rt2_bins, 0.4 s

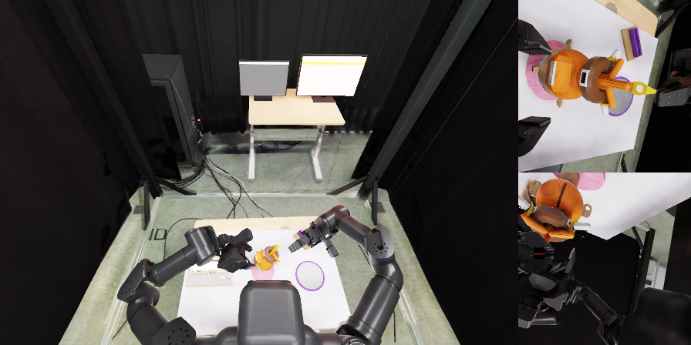R 391 -146 240, -45 87 -21, -29 8 95, 0. L 372 35 190, 2 -67 -74, -98 -16 11, 74. Camera -42 38 1211, 68 -4 -73, -3 -100 2

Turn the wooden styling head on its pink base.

0 128 128 128 128 128 128 255 132 128 129 134 121 121 73
